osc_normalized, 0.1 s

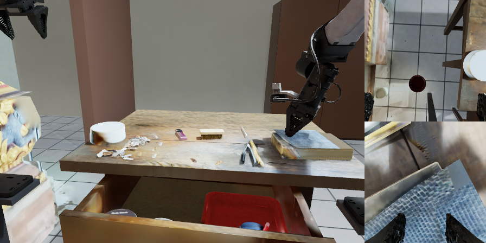R 327 -284 50, 9 33 -94, 89 -44 -7, 38. L 282 452 313, 47 2 -88, 2 -100 -1, 94. Camera -409 -67 287, 95 12 -29, 13 -99 0

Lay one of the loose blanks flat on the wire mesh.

[-0.001, 0.011, 0.099, 0.004, -0.003, 0.004, 0.15, 0.000, 0.000, 0.000, 0.000, 0.000, 0.000, -1.00]
